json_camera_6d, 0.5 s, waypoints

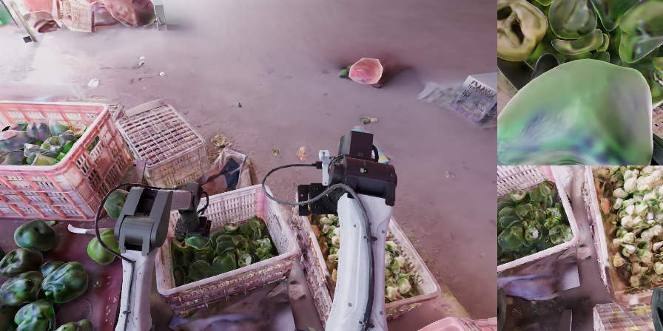R 182 95 601, 1 30 95, 100 1 -2, 98. L -206 273 971, 0 68 73, 100 2 -3, 82. Camera 1168, 0 -70 -71
{"right": {"position": [0.182, 0.095, 0.601], "rotation": [0.011, -0.953, 0.302, 1.000, 0.006, -0.017], "gripper": 0.098}, "left": {"position": [-0.206, 0.273, 0.971], "rotation": [0.036, -0.728, 0.684, 0.999, 0.024, -0.027], "gripper": 0.082}}

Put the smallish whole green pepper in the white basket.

{"right": {"position": [0.182, 0.095, 0.601], "rotation": [0.011, -0.953, 0.302, 1.000, 0.006, -0.017], "gripper": 0.098}, "left": {"position": [-0.199, 0.317, 1.029], "rotation": [0.040, -0.742, 0.669, 0.999, 0.029, -0.027], "gripper": 0.068}}
